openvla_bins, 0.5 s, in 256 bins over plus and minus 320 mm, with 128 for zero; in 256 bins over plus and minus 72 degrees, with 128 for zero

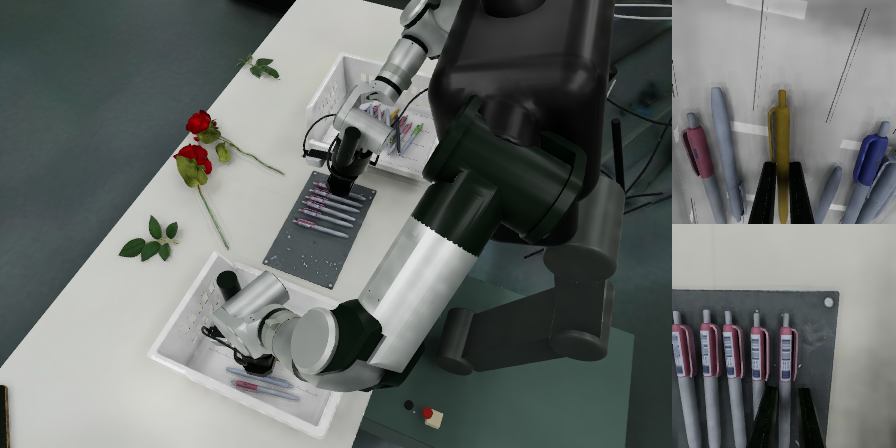R 12 -93 1244, -19 47 86, 37 -77 51, 15. L -141 273 1003, 0 55 83, 22 -81 54, 10. Camera 1007, 0 -55 -84

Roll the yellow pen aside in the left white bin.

128 126 125 128 128 128 137 128 125 124 128 128 128 0
